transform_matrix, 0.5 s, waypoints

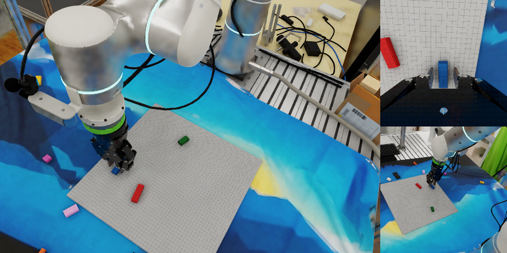R 587 -85 23, 0 0 -100, 1 -100 0, 34. Camera 845 200 689, -57 -22 -79, -48 87 10
matrix: 1.000 0.006 0.001 0.587 0.006 -1.000 0.000 -0.085 0.001 0.000 -1.000 0.023; gripper: 0.034

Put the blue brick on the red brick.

matrix: 1.000 0.006 -0.003 0.585 0.006 -1.000 0.002 -0.084 -0.003 -0.002 -1.000 0.020; gripper: 0.004
